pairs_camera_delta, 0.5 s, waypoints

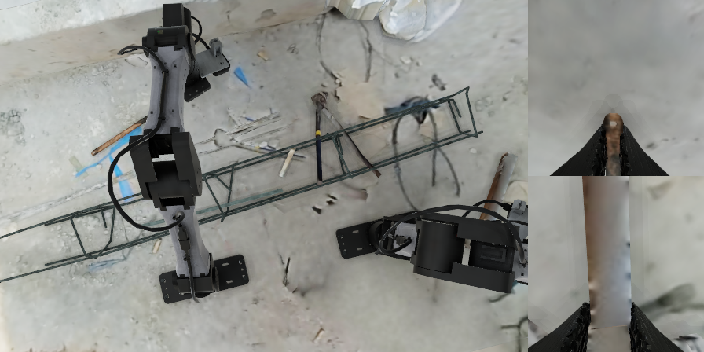R 504 128 970, 12 -19 97, 90 44 -2, 29. L -169 -208 1009, 0 12 99, 55 83 -10, 11. Camera 1004, 0 -9 -100

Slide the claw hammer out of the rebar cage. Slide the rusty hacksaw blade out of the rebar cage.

R: position x=+4 y=-1 z=+7 rotation rx=+0.8 ry=+0.6 rz=+0.9 grip=-29 | L: position x=+6 y=-6 z=+4 rotation rx=+1.2 ry=+0.2 rz=+1.0 grip=-11
